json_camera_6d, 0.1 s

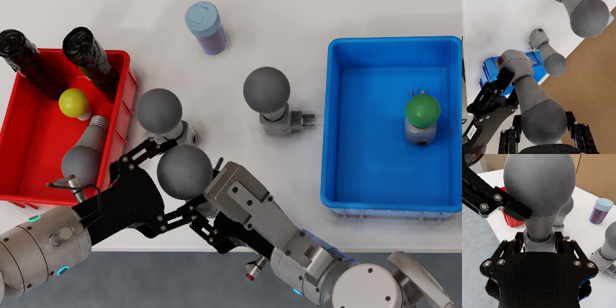R -28 50 785, -63 -36 69, 61 -78 14, 44. L -56 23 720, 68 -37 63, -48 -88 0, 60. Camera 870, -21 -35 -91
{"right": {"position": [-0.028, 0.050, 0.785], "rotation": [-0.485, -0.507, -0.712, 0.608, -0.781, 0.142], "gripper": 0.044}, "left": {"position": [-0.056, 0.023, 0.720], "rotation": [-0.555, 0.299, 0.776, -0.475, -0.880, -0.001], "gripper": 0.060}}

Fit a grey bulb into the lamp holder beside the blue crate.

{"right": {"position": [-0.028, 0.052, 0.784], "rotation": [-0.464, -0.539, -0.703, 0.674, -0.730, 0.115], "gripper": 0.000}, "left": {"position": [-0.053, 0.026, 0.720], "rotation": [-0.550, 0.386, 0.741, -0.577, -0.817, -0.002], "gripper": 0.019}}
